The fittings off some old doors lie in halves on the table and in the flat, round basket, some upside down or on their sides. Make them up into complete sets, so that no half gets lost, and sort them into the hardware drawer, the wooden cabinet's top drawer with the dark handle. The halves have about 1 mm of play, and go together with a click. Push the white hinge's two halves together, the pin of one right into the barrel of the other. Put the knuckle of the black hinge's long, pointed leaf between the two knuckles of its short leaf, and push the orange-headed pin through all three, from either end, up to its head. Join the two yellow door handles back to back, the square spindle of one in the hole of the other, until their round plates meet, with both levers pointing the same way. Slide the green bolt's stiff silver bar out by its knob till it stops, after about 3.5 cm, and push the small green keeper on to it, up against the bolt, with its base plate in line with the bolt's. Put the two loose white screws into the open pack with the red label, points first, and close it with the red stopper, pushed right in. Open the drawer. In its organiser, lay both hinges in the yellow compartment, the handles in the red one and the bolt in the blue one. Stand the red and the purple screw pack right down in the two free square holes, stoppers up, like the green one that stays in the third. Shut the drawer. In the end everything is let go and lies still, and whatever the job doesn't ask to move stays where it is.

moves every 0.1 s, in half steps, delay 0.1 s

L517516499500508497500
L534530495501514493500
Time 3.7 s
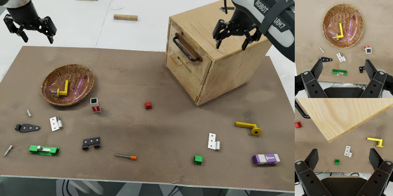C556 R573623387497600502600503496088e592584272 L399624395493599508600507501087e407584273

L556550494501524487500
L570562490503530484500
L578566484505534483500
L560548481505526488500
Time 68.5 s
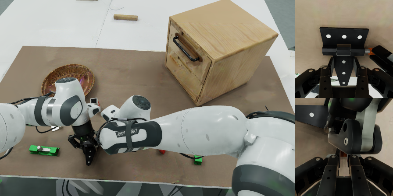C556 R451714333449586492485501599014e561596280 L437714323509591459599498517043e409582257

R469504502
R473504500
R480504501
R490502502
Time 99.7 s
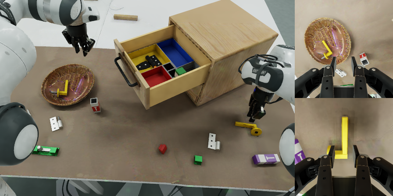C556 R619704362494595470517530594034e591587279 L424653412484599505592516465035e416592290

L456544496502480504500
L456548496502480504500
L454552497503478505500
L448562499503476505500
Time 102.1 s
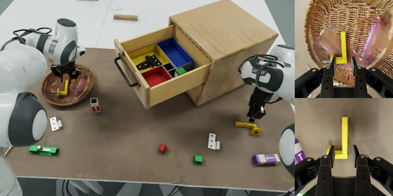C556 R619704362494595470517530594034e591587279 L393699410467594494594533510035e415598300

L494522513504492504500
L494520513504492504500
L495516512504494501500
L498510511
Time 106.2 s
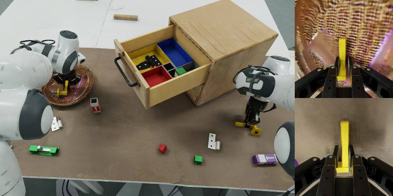C556 R618714358495595471518530594021e589588280 L388713411466594494593534515021e415602305

R503496505 L498494496
R502496504 L500494497
L501494496
L503496497
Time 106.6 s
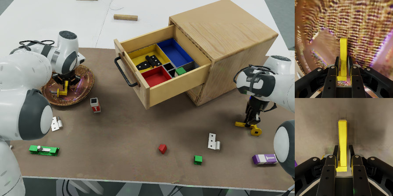C556 R618714359495596471518529594021e589588281 L388713411466594494593534515021e415601305

hold
hold
hold
hold
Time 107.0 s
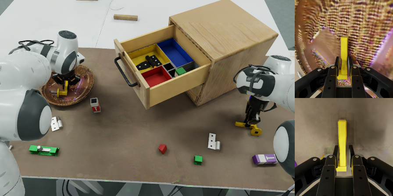C556 R618714359495596471518529594021e589588281 L388712411466594494593534515021e415601305

hold
hold
hold
R500498497499500501481 L497500500500500500481
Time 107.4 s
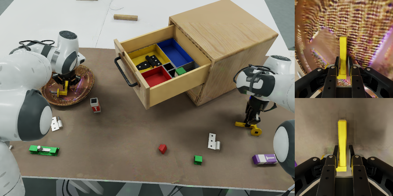C556 R618714359495596471518529594021e589588281 L388712411466594494593534515021e415601305

R500498497499500501481 L499500501500500500481
R500498497500500500482 L499500501500500500481
R500500500500500500489 L500500500500500500489
R500500500500500500489 L501500501500500500489
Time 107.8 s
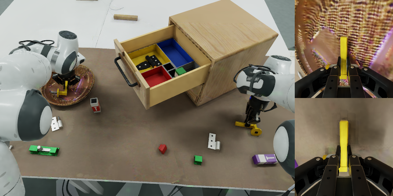C556 R618714359494595471517530594013e589588281 L388712410466594494593534515013e415601304

R500500500500500500489 L501500501500500500489
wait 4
R500490500 L499490501
R500482500 L499478501
R500464500 L499452501
R501446499 L499426501
R503432497 L499406499
R504424493 L497396495
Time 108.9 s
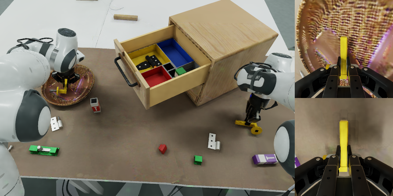C556 R618710360494595470516531594013e590588280 L389706412466594496593534517013e415599302

R505430491 L498410493
R504442490 L497428492494504500490
R505460488 L497456492494504500490
R505476488 L495476493493504499490
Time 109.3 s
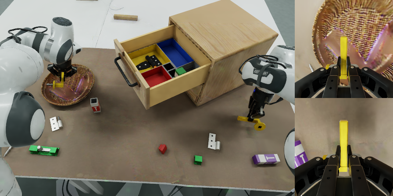C556 R617702360493595471516530594013e592586276 L389695411466594496592534518013e414597299

R506486490 L497488495493504499490
R506490490 L496492496493504499490
R506490490 L497492497494504500490
R502490491 L497492497494504500490
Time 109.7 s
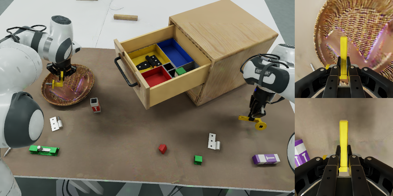C556 R618701360494595470517530594013e593586275 L389695411466594496593534517013e414596298

R499492492 L497492497494504500490
R497496495 L497494500
R497502495 L499496501
R496504496
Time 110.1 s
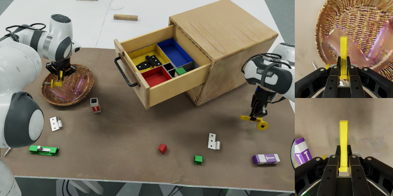C556 R619700359494595471518530594013e594585274 L388693410466594494593534515013e414596298

R497506497 L500504503
R497504500 L500504503
R500502503 L500504503
R502502504 L500504503
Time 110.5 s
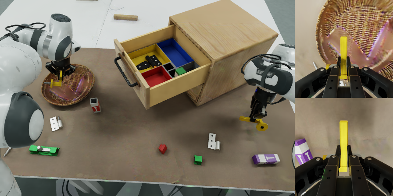C556 R618700358494595470517531594013e594585274 L388693410466594494593535514013e414596299

R502500504 L501504501
R502502504
R502502504
R502502504
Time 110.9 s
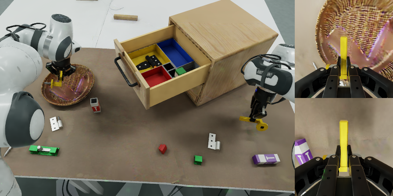C556 R618700359494595470518530594013e594585274 L388694411466594494593535514013e414597299

R502502504
hold
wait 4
R490488499496506504490 L511480496502496494490
R483474498492512509490 L522460493506494490490
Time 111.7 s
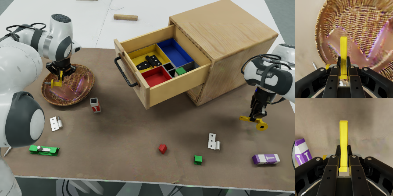C556 R618700359494595471518530594013e594585273 L389694411467594494593534515013e414596298

R460450494487522518490 L548426479510490480490
R437428492479532527490 L573398463514486472490
R432424493478532528490 L583394451514486469490
R435428495479530527490 L586404445514486472490
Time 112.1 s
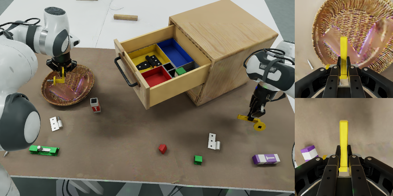C556 R611694357483592466526538589013e594585273 L396683411478598498595522521013e413593294

R442438496479528524490 L583422440511486475490
R456456498481522518490 L563452447507490483490
R455460500481520518490 L563460447506490481490
R449460500478520518490 L566460446507488480490
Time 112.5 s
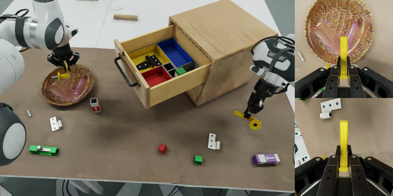C556 R604686355470587462532547582013e594585274 L406672406489599503596510526013e412588285

R442458499477522520490 L573452445507486477490
R454466504481518515490 L559460451505488483490
R454464504481518515490 L561456450505488483490
R448462502478518518490 L565456448506486481490
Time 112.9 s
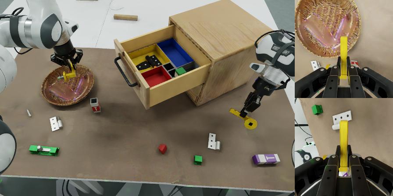C556 R598682354461582458536555575013e594585275 L416665403499600506595499530013e410586278

R442456499476520521490 L575452446507486477490
R454464504480516517490 L559462451505488483490
R454464504480516517490 L561460450506488481490
R448462502477518517490 L565458448506486481490
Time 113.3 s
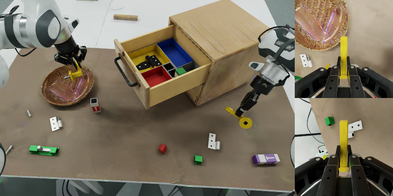C556 R591677352451575456538564567013e594586275 L425658399509599509593489534013e409584272

R441456501474520520490 L575454446506486478490
R452462503478514515490 L560462454505488483490
R452462503477514517490 L560462454506488481490
R448460502476516518490 L562462454506486478490
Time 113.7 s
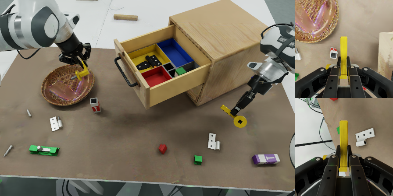C556 R584673350443567453539573557013e594586276 L434652394518598512590479538013e408583266

R441456501473518521490 L572458452507484477490
R454464504477514517490 L559466461506486481490
R453462501477514517490 L561464461506486481490
R448460499476514518490 L564464461507486480490
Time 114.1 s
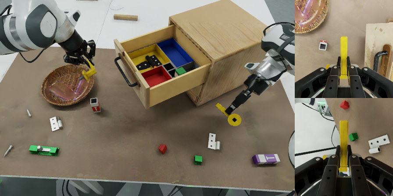C556 R577669349435558452538580546013e594586277 L444645389528595513586469541013e407582261

R440456498473516521490 L574460459507484477490
R452464497477512517490 L559468464507486483490
R451464494476512518490 L560468462506486481490
R447462493474514520490 L563464462506486478490
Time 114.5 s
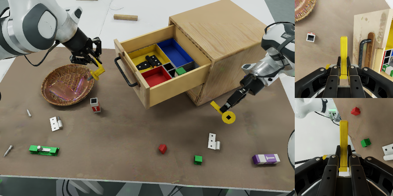C556 R570664348429549450536587535013e594586277 L454639385537592516581460544013e406582256

R440456492470516522490 L571460459506484476490
R453462493476512518490 L557470465506486481490
R451460492474512520490 L559470464506486481490
R447454490473512521490 L563468462506484478490
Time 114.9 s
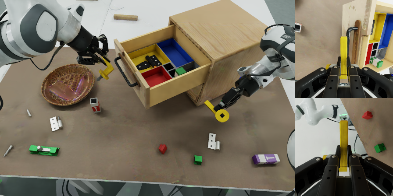C556 R563661346423539450532592523013e593586277 L463633381546587519574451546013e404582251

R441450488472514523490 L573462457504484474490
R454456491477510520490 L556472464503486481490
R454454489477510520490 L556470461503486481490
R450448487473512521490 L560468462503484479490
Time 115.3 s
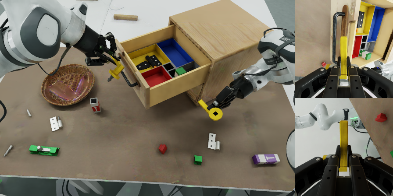C556 R555658345418528450526596510013e593586277 L473627376554582521567443548013e403582247

R442442484469512523490 L571462459504484474490
R454448486477510520490 L556474464502486480490
R454448483477510520490 L557474463502486480490
R451446483473510521490 L560472462501486477490
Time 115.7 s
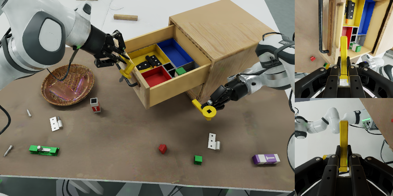C556 R548654343414517452520598498013e593586276 L483621372562575524559436550013e402582243

R444440482469510523490 L568466459501484474490
R455450484476508518490 L553476464502486480490
R452450484474506520490 L554476463502486480490
R449446485473506521490 L557472463500486479490
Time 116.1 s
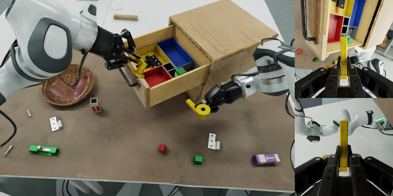C556 R541650341411505454513598485013e593585274 L493616367569568526550430551013e401583241

R444442482470508524490 L567468458498486475490
R457450486477506520490 L552478466499488480490
R458448484476506518490 L554480463499488480490
R455444484473506521490 L556480461499486477490
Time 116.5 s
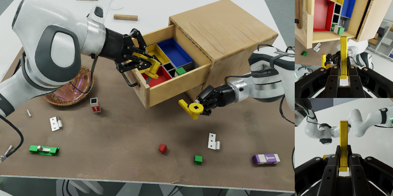C556 R534646338410493456506596473013e593585272 L503611363575560527540425553013e400583239

R449440485472506523490 L565476456498486475490
R459448485477504520490 L550482462499488480490
R462450485477504520490 L544490462499488483490
R467448489477504520490 L538494467499488483490
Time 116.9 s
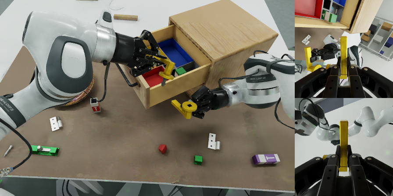C556 R527641335410482459498593462013e593584270 L514607357581551529531422554013e400583238

R468448491477504520490 L536498468499488483490
R473450492478504518490 L531502468499490486490
R478454491483502517490 L524504473499492489490
R486458495485502514490 L516504479499492492490
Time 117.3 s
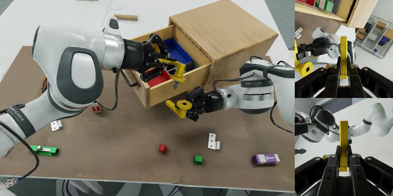C556 R522638333411473463493588453013e593583268 L520606353584545530523421557013e400583238

R489460498488502513490 L507506483502492494490
R489460501488502513490 L505508486502492494490
R489458501488502513490 L502512486504494496490
R489458501488502513490 L502514486504494496490
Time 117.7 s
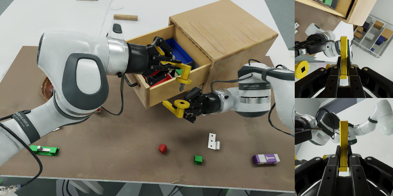C556 R520635332412469464490585449013e593583267 L523606351585542530519421558013e400583238

R489460501488502513490 L502514486504494496490
R493464502492502512490 L498512487504494498490
R499468504494502510490 L495510490504494498490
R502472507495502509490 L493508493504494501490
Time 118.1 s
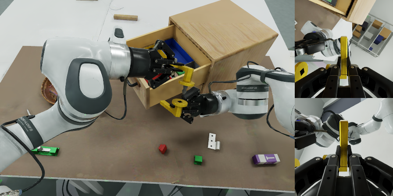C556 R518634332413466465488583446013e593583266 L525607350586541530517420558013e399583238

R503472508498502509490 L491508495504496501490
R502474507498502509490 L490508496504496501490
R502474507498502509490 L490508496504496501490
R503478505498502506490 L491506495
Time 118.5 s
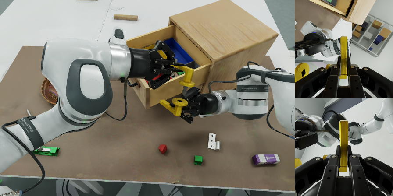C556 R518632332413464466486583446013e593583266 L524607350586541531517420557013e399583238

R503486503 L493504493
R504492501 L495500493
R504498501 L497500497
R504500501
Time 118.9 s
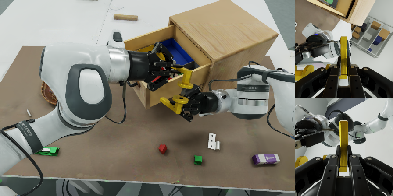C556 R518630332414462467485582445013e593583266 L523608349585540533517419557013e398584237

hold
hold
hold
hold
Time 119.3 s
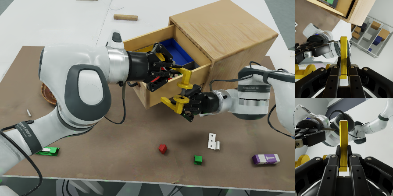C556 R519630332414462467485582445013e593583265 L523608349585541533517419557013e398584236

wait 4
L501500501
L500502500
L500506497499498501490
L500510494
L499514492
L496516489
L496516486
L495518485
L493520481
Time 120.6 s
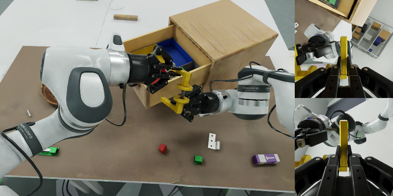C556 R519630332414462467485582445013e593583265 L523610349585541533516420557013e398584236

L493526475
L493526475
L493528475
L494528476
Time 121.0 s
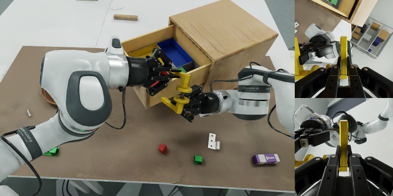C556 R519630332414462467485582445013e593583265 L523611347585540534515420557013e397584236

L494528479
L494526479
L493524481
L493520483
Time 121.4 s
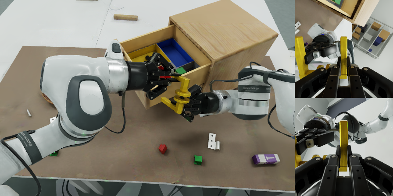C556 R519630332413462467485582445013e593583265 L522613346585540533516420558013e396584235

L495516485
L495516488
L496512489
L495510490
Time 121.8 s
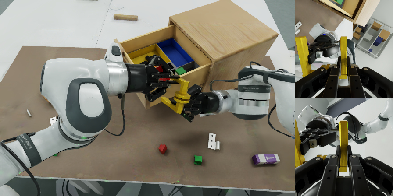C556 R519630333413462467485582445013e593583265 L522614345585541533516420558013e396584234

L497510492
L495508493
L497504495
L498504496
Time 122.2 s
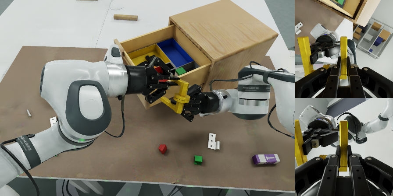C556 R519630332414462467485582445013e593583265 L522615344585541534516419557013e395584234

L500504497
L500504497
L501504499
L501504499
L501504499
L501504499
L501504499
L501504499
L501504499
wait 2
R500500503500500500514
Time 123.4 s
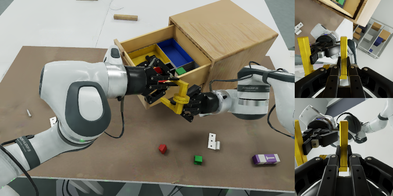C556 R519630332414462467485582445013e593583265 L521615344585541534516419557013e395585234

R500500503500500500512
R500500503500500500512
L500496503
L499492504
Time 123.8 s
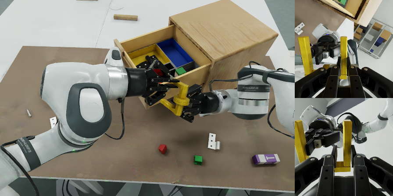C556 R519630332414462467485582445025e593583266 L522617343585542533517420557013e395585234

L499492504
L499492504
L499492504
L499492504
L499492504
L499492504
R513506506 L499494504
R526512510 L499494504
R546522517 L500496503
R565532523
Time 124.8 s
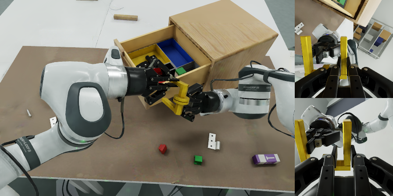C556 R520630333414462467485582445025e593583267 L521616344585541534516420557013e395585234

R561534522 L500498518500502506490
R548530518 L498496536501502514490
R524528506 L495490565499504523490
R508524494 L497480588496504529490
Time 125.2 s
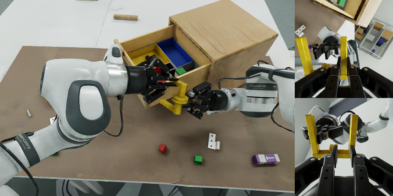C556 R528632337413461469484581444025e593584270 L520617346583546533523420555013e397584235

R502522491 L500476599495504530490
R502520489 L504474607495504530490
R502520489 L508474609493504532490
R502516491 L509474610493506532490
